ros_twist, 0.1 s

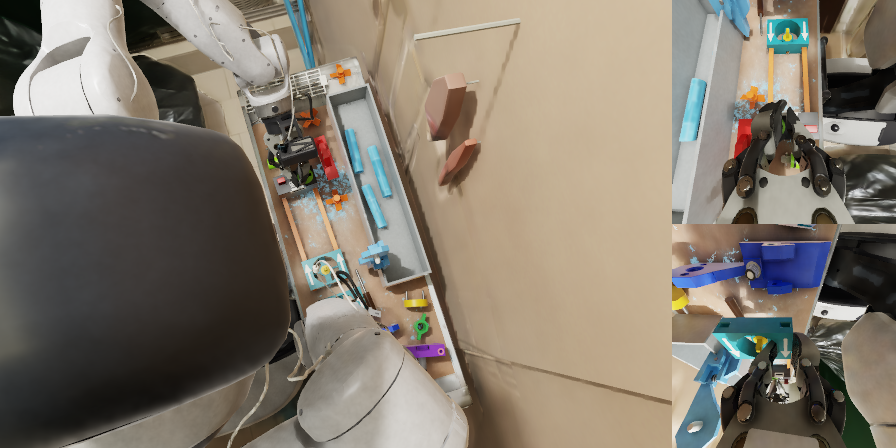R 202 -51 83, -1 13 -99, -100 -7 0, 20. L 211 225 70, 7 -80 -60, -100 -8 -1, 0. Camera 216 -62 1056, 5 18 -98, 97 -25 0

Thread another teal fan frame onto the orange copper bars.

right_twist: {linear: {x: -0.014, y: 0.022, z: -0.091}, angular: {x: -0.07, y: -0.05, z: 0.05}}
right_gripper: {position: 0.000}
left_twist: {linear: {x: 0.000, y: 0.000, z: 0.000}, angular: {x: 0.00, y: 0.00, z: 0.00}}
left_gripper: {position: 0.000}
